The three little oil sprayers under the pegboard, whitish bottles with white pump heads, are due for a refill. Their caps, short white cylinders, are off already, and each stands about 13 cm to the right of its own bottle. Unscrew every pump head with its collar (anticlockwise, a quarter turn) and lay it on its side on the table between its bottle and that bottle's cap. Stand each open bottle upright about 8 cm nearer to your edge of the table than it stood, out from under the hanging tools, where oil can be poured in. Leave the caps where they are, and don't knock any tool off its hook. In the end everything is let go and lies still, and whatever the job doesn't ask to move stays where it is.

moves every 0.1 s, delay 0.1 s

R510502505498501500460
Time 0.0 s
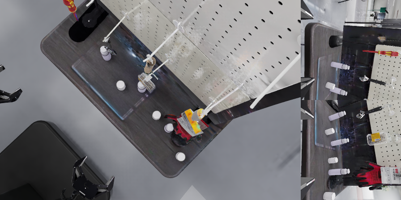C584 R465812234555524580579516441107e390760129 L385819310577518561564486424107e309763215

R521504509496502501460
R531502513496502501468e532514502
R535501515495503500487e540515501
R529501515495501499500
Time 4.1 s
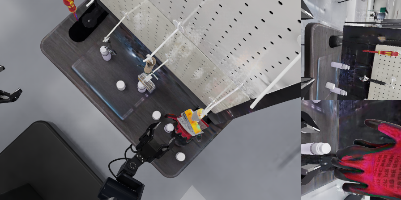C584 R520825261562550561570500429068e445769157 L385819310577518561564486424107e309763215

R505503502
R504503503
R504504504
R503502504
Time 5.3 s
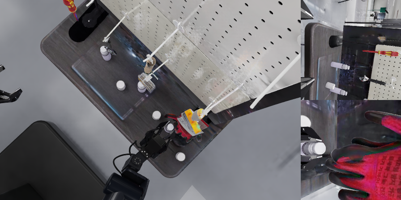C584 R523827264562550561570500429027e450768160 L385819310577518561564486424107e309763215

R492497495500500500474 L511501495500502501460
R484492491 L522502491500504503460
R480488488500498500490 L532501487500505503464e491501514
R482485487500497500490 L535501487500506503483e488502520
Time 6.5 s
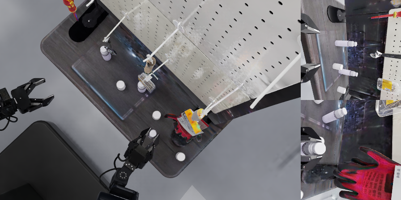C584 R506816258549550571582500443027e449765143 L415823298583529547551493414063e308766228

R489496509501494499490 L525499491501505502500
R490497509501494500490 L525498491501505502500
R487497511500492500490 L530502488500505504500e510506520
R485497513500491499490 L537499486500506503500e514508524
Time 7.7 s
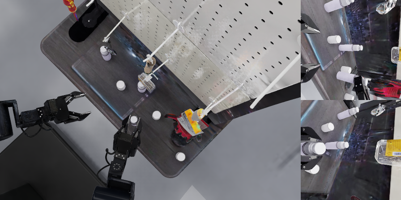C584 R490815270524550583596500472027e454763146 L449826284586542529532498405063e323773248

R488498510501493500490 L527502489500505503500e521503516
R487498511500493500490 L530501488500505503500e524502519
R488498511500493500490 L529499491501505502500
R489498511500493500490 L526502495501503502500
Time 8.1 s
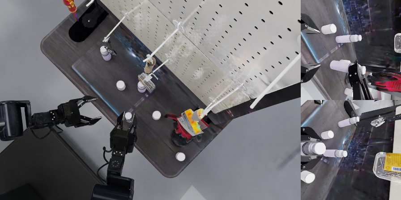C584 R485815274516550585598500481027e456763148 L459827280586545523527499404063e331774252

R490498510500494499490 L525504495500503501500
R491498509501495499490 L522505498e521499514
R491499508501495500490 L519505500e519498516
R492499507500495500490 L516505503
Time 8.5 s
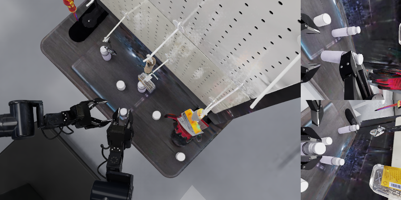C584 R481815277509550586599500490027e457763150 L467829278586546520524499403063e340774255

R493498508500496500490 L515505503
R495498505 L509503501
R495499504500498500490 L508502501e509497512
R495499504500497500490 L508504501e510496514
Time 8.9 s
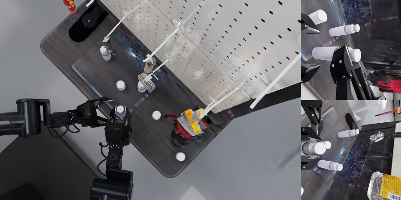C584 R478815279505550586600500494027e458762152 L472831279586546521524499403063e345774258

R496498504 L507503503
R497499504501498500490 L506502502
R496499504 L507502501
R497499504500498500490 L506502500
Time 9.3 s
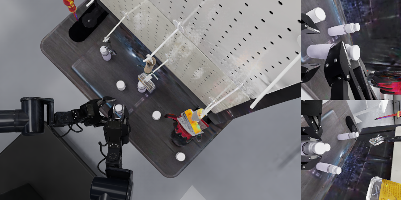C584 R477815280502550587600500497027e458762152 L474832280586546521524500403063e348773261

R497498504 L506502501e508496510
R497498504500498499490 L507503501e509496512
R497499503 L505502503
R498499502 L502500501
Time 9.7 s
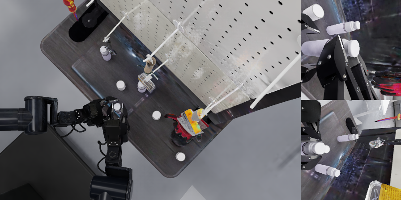C584 R475815281500550586600500500027e459762153 L477834280586546520523499403063e351772263

hold
hold
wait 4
L500501500500500501460
L500502501500500501460
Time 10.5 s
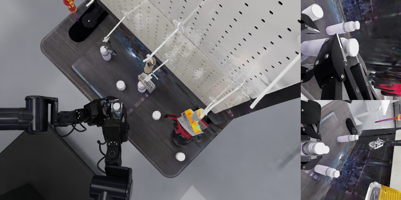C584 R475815281500550587600500500027e459762154 L477834280586547520523500403058e351772264

L500501501500500500460
L500501501500500500467
L500501500500501500469
L499501500500501500470
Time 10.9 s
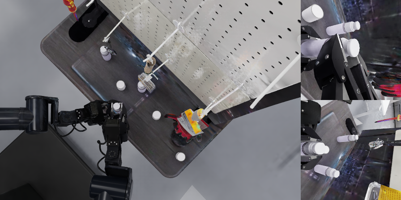C584 R475815281500550587600499500027e459762154 L477834280586547521523500403032e352772264

R500500500500494501490 L499501500500506500470
R499500500500489501490 L499501499500511501490
R500499501500485500490 L500500500501515500490e502491525
R500499501500482499490 L501500500501518500490e504489527
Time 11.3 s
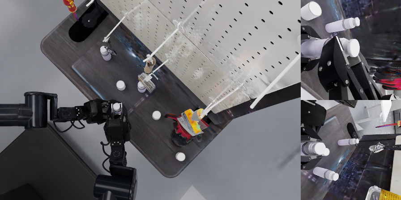C584 R475815281490550586599501511027e461761155 L477834280588547511513499401032e351771267

R500498501501481499490 L501500501501520500490
R500498502501481500490 L501499501501519500490
R500499501500481500490 L500500501501519501490
R500499502500481500490 L500500502501519500490
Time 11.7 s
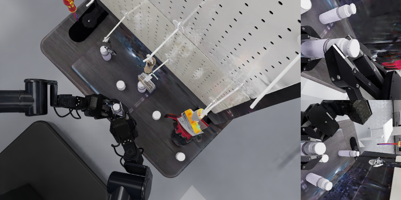C584 R474815280467550580593500538027e467757160 L477834279587547486485499401032e354767276

R500497503501482500490 L501499502501519500490
R501497502500482500490 L501500502501519500490
R501497502500483500490 L502499502502517500490
R502498502500485499490 L503499502502515500490
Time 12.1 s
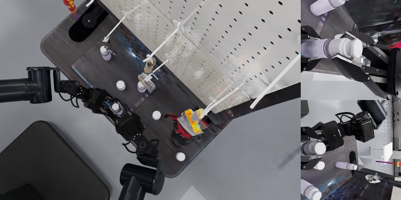C584 R473814280446550568578500562027e469754171 L476835278580547463459499409032e362763279

R502499501500491499490 L503498501501510500490
R503497501500495500490 L503498501500506500490
R501494500 L502498499500503500490
R501491501
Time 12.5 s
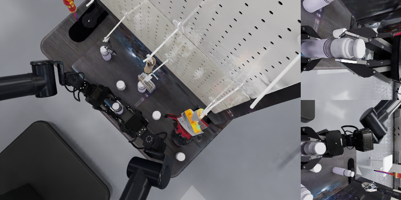C584 R474813281438550561570500572027e470751179 L476834279575547453447499415032e370759279

R500492500
R499493500
R499493500
R500492500
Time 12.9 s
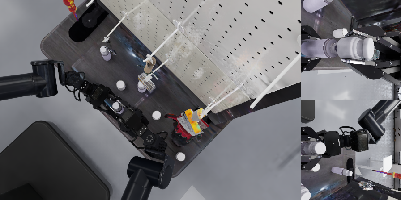C584 R474809281438550560570500572027e471751177 L476834279575547453447499415032e371759279

R501493499
R502493499
R501494499
R501497499
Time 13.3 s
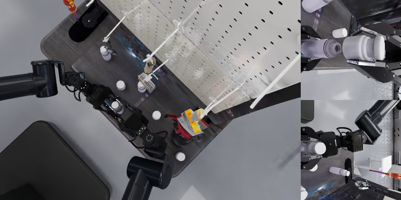C584 R474806281437550560569500572027e472750176 L477834279575547453447500415032e371759279

R502500499 Le503497503
R502501499 Le503497503
R501501499 L498501502
R501501499 L499501502
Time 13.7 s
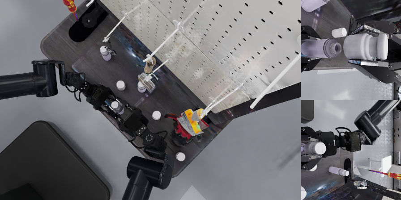C584 R474806281438550560569500572027e472750175 L477834278575547453447500415032e371759280

R502501499
R502501499
hold
hold
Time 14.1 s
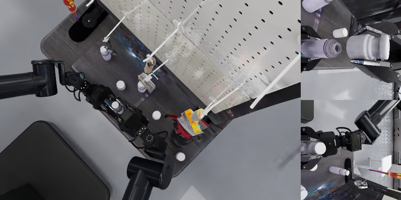C584 R474806281438550560570500572027e472750175 L476834279574547453447499415032e371759280

hold
hold
hold
R509501490498498494490
R519502481497495489490
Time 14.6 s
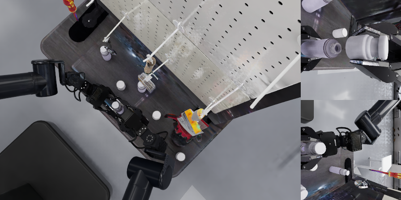C584 R475806280438551560569499572027e473749175 L477834279575547453447500415032e371758280

R525501476496494486490
R526501477496493486490
R520500482497495489490
R520500482496495489490
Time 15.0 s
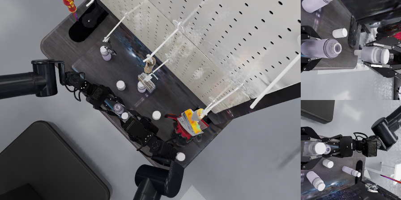C584 R484807271444564552563492577027e477745170 L477834279575547453447500415032e371758280

R523502477495494486490
R520500482497495488490
R519500482497494489490
R522502479496493487490
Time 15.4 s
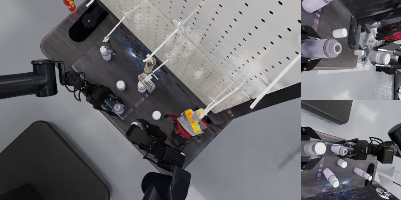C584 R493808262453576545555486582027e481742165 L477834279575547453447500415032e371758280

R520500482497495489490
R518503484496494488490
R520507482495492484490 L501499500
R521509483495492482490
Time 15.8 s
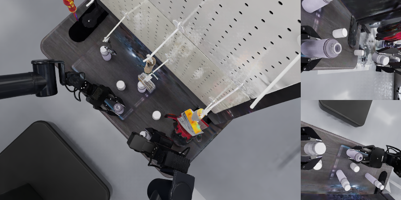C584 R502810254464586536545482588027e483738162 L477834279575547453447500415032e371758280

R518511486495492482490
R513513490495492483490
R512514492494492483490
R510515494494492483490
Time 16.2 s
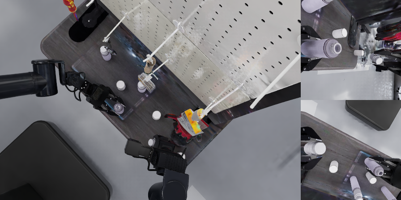C584 R510816248485595526530479593027e484736160 L477834279575547453447500415032e371758280

R509516495495491483490
R507517497495491483490
R506518498494492483490e495508503 Le503496503
R504518500495492483490e494510505 Le503496503
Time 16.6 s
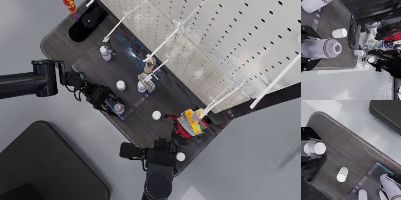C584 R515822246508598517513482597027e484737161 L477834278575547453447499415032e371758280

R502520499495492484490
R503520498494492484490
R503520498494491484490
R503521498495492484490
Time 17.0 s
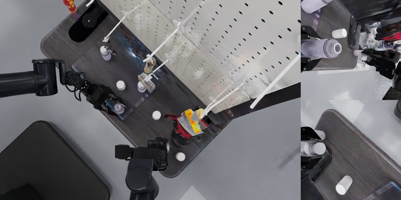C584 R518829245530595512498488599027e482740163 L477834279575547453447500415032e372758281

R504523497495493485490
R502522498495494489490 L501499501
R503520499496496492490
R504517500498497493490
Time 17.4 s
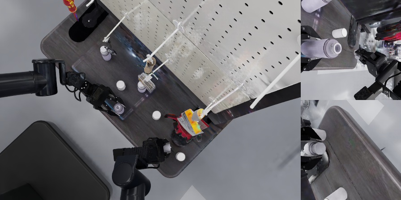C584 R521837244547588510488495599027e479744167 L477834279575547453447500415032e372758281

R502516500498497495490
R500510499
R500508501
R501508501500499498490
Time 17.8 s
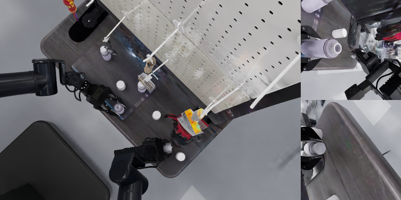C584 R522842244552585509485498599027e476746170 L477834279575547453447500415032e372757281

R500508501
R499507500
R500507501499499498490
R500506501
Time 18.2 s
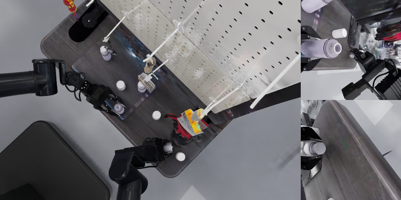C584 R523845244553584509484499599027e475748172 L477834279575547453447500415032e372757281

R499507502500499499514 L501500499
R501507501500499499513
R500505501499499499511
R499502501
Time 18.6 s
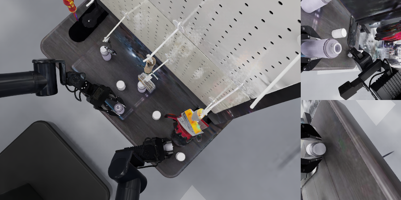C584 R523847244555583509484500599037e474749174 L477834278575547453447500415032e372757281

hold
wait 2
R495488501501501502500
R491475500502502504500
R487468506505505509500
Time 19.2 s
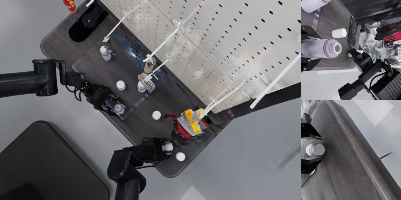C584 R521845243553584508484500599038e475748172 L477834278575547453447500415032e372757281

R483469511507507513500
R483476515507508515500
R485483515507509515500
R486486516507509515500
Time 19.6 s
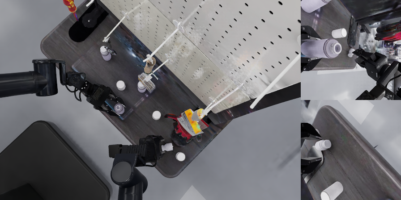C584 R514836247537592510496491600038e479744167 L477834278575547453447500415032e372757281

R486487514507509515500
R486489513506509516500
R486490512506509516500
R487489513506509515520
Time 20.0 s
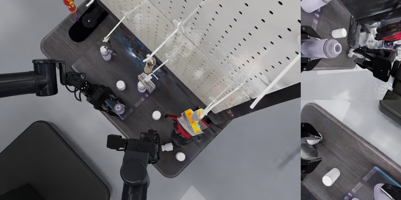C584 R508831252516598515512483598038e479744167 L477834278575547453447500415032e372757281

R486490512506509515520
R486490513506509515514
R486490512506509516500
R486490512507509516500
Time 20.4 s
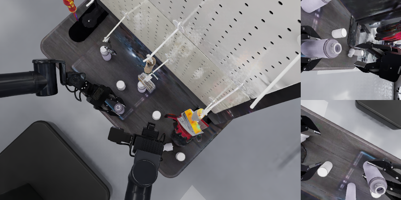C584 R501827257496598522529480594057e479744168 L477834278575547453447500415032e372757281

R487491512506509515500
R486491512506509515500
R486490512506509516500
R487490511506510516500
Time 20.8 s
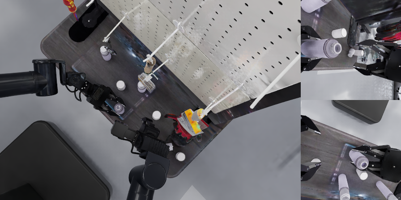C584 R495823262478592532545481587058e477746168 L477834278575547453447500415032e372757281

R486490512506510516500
R485490512506509516500
R486491512506509516500
R486491512505509515500
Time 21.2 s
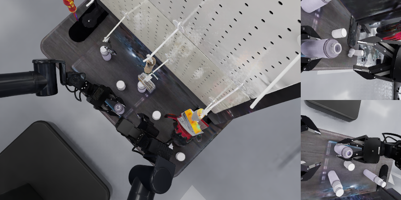C584 R489819267462582543560486579058e475748168 L477834278575547453447500415032e372757281

R485491513505509515500
R485493514505508514500e488512503
R486497514505508512500e487512504
R487501512504506509500
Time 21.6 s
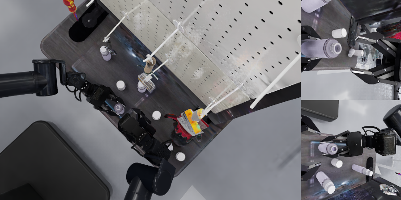C584 R483815272452569554571494571058e472752170 L477834278575547453447500415032e372757281

R489504511502504507500
R491506510501503505500
R492507509501502503500
R494507508
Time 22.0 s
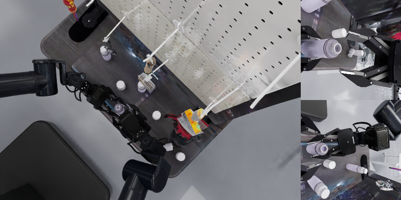C584 R478817277449564558575499567058e468754172 L477834278575547453447500415032e372757281

R494506507
R497504504
R498503504501501501500
R498503505
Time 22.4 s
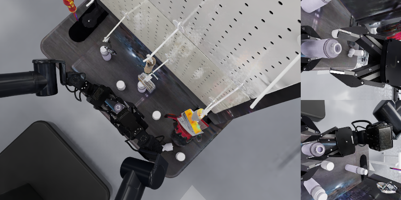C584 R476819279449563559575499566058e467755175 L477834278575547453447500415032e372757281

R497502505
R497503504
R497504505
R498502504
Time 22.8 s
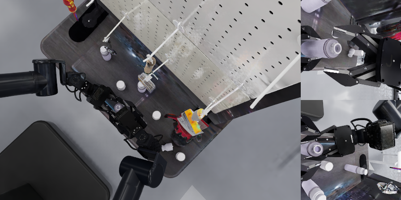C584 R475821280449562560576500565058e466756176 L477834278575547453447500415032e372757281

R500500502
hold
hold
hold
R501501501500500500460
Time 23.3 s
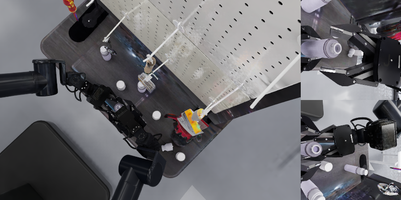C584 R474821281449562560576500565058e466756177 L477834278575547453447500415032e372757281

R501502501500500500460
R500502500500500500460
R500501500500500500470
R500500500500500500470
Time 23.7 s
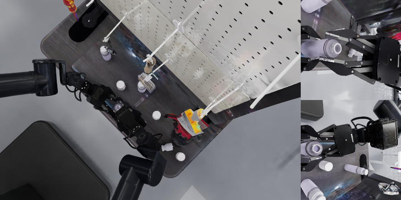C584 R475822281449562560576500565032e466756177 L477834278575547453447500415032e372757281

R500500500500500500470
L500499500500500499528
L500499500500500499528
L500500500500500500524
